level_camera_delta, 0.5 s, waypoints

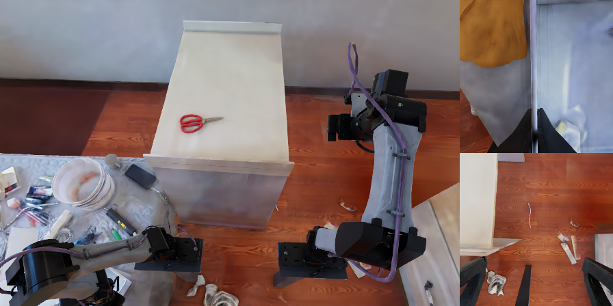R 326 568 425, 4 88 48, 100 -2 -5, 90. L -409 1022 8, -13 95 -29, -89 2 46, 3. Camera 1071, 0 85 53, 100 0 0

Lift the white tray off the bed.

L486425594500541502497
